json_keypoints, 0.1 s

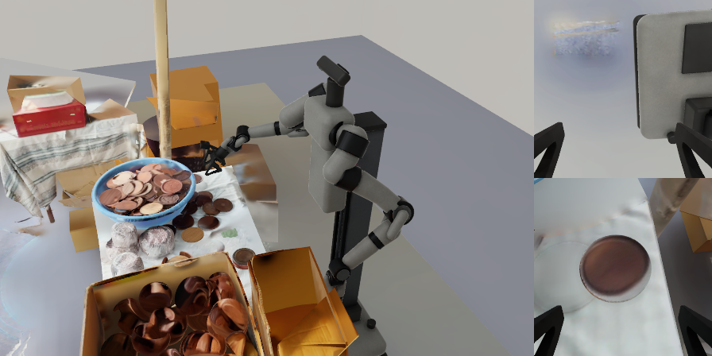R 393 -529 51, 71 -8 -70, -10 -100 1, 89. L 122 295 -167, 9 -1 -100, -8 -100 0, 89. Base. Camera 706 1310 1256, -26 -78 -56, -95 32 0
{"right": {"points": [308.0, -519.6, 134.8, 398.3, -474.6, 49.9, 387.5, -583.4, 51.1]}, "left": {"points": [111.6, 295.8, -47.4, 117.6, 240.2, -166.7, 126.6, 348.8, -167.1]}, "base": [0.0, 0.0, 0.000]}

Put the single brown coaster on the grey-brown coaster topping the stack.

{"right": {"points": [311.5, -520.5, 130.0, 401.7, -475.2, 44.9, 390.7, -584.7, 46.1]}, "left": {"points": [111.5, 295.7, -47.4, 117.6, 240.1, -166.7, 126.6, 348.7, -167.1]}}
